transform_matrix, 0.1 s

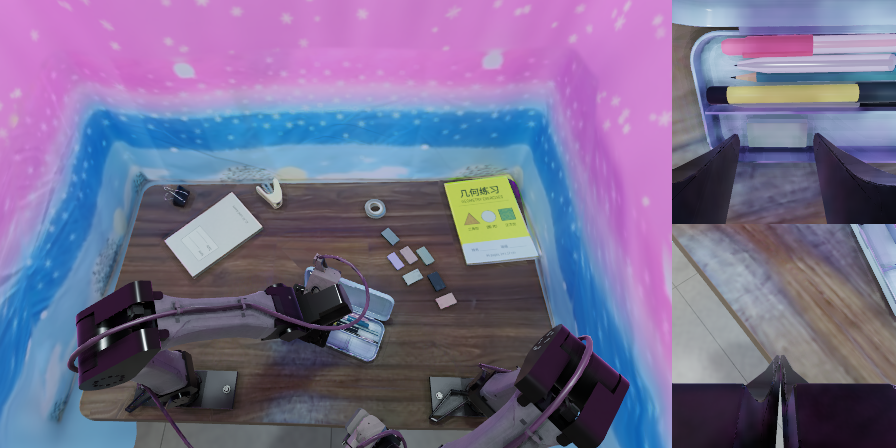R -64 -41 57, 58 68 -45, 77 -63 5, 0. L 134 56 20, 37 -12 -92, -36 -93 -3, 55. Camera -90 -18 891, 49 2 -87, 3 -100 -1
right matrix: 0.251 0.773 0.582 -0.064 0.374 -0.632 0.678 -0.041 0.893 0.047 -0.448 0.057; gripper: 0.000
left matrix: 0.857 -0.359 0.371 0.134 -0.340 -0.933 -0.117 0.056 0.388 -0.026 -0.921 0.020; gripper: 0.055

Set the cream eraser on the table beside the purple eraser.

right matrix: 0.251 0.773 0.582 -0.064 0.376 -0.632 0.678 -0.041 0.892 0.049 -0.449 0.057
